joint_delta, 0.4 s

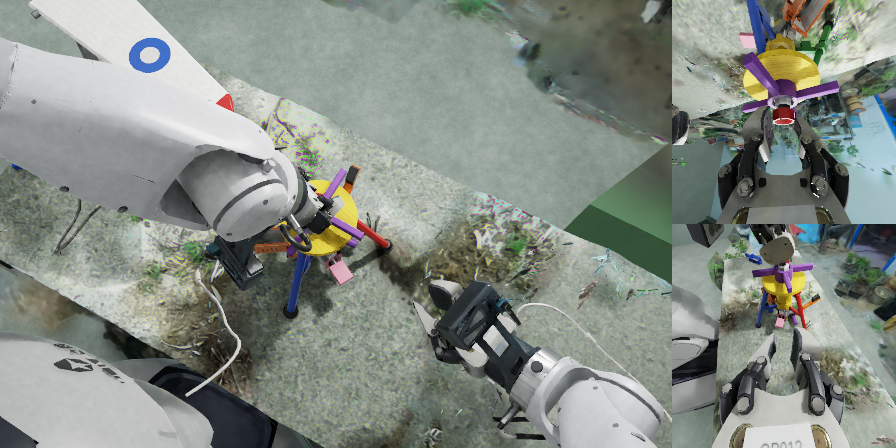R joints -128 38 82 -102 -30 -36 -48, 383 -225 201, 23 91 -34, 97 -24 0, 21. L joints 137 93 -138 -98 102 -31 19, 426 -47 217, 38 -13 -92, 39 92 3, 28. Camera 176 -213 956, 30 17 -94, 48 -88 0

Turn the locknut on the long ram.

R500500500500500500500501 L509505502500498497487472
